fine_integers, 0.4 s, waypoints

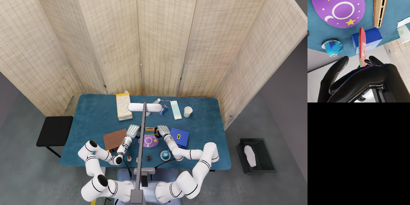R 415 -68 147, -11 78 -61, 99 15 1, 7, tips -17 106 101, -41 119 136, -43 79 93, -54 79 74, -68 84 61. L 431 43 151, 2 -80 -59, 92 -22 33, 34, tips 31 93 120, 53 124 136, 49 78 87, 63 78 74, 72 83 55. Camera -123 -33 1402, 56 -2 -83, 0 -100 2
41524,-6764,14721,-15263,-17882,-7606,721,-1705,10640,10056,-4131,11890,13622,-4283,7941,9256,-5435,7911,7432,-6834,8409,6129,43085,4290,15113,18986,12576,-6079,3415,3142,9266,12025,5342,12364,13583,4944,7797,8658,6311,7799,7365,7212,8347,5459

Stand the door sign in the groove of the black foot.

42717,-4652,14779,-14983,-17252,-7104,0,-1717,10635,10083,-4132,11911,13629,-4281,7941,9253,-5431,7910,7426,-6834,8409,6129,43086,4279,15112,18990,12592,-6060,3883,3107,9332,11954,5342,12347,13579,4944,7797,8658,6311,7799,7365,7210,8346,5457
